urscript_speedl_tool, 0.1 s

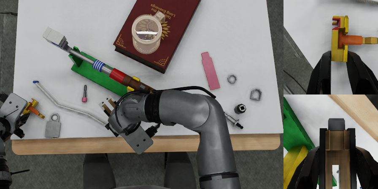R -48 862 83, -2 100 5, -75 2 -66, 40. L -341 925 116, 21 88 44, 83 8 -55, 18. Camera 952, 0 98 18, 100 0 0

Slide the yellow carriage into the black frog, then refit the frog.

speedl(in_tool([0.000, 0.000, 0.000, 0.00, 0.00, 0.00]), a=5) # right
rq_move(255) # right
speedl(in_tool([0.047, 0.041, -0.028, 0.23, 0.20, 0.65]), a=5) # left
rq_move(255) # left
